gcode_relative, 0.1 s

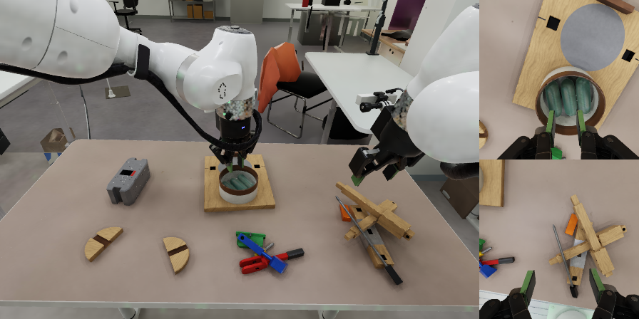R 343 -299 197, 24 4 -97, 22 -98 2, 69. L 481 -6 116, 6 -2 -100, 50 -86 5, 31. Camera -78 -1 563, 79 -2 -61, -1 -100 3

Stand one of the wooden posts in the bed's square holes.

T1 G91 G1 X6.0 Y-3.1 Z-7.2 A-1.0 B3.2 C1.9 S38.1
T2 G91 G1 X0.2 Y8.4 Z4.1 A-0.6 B-2.4 C-3.1 S31.5
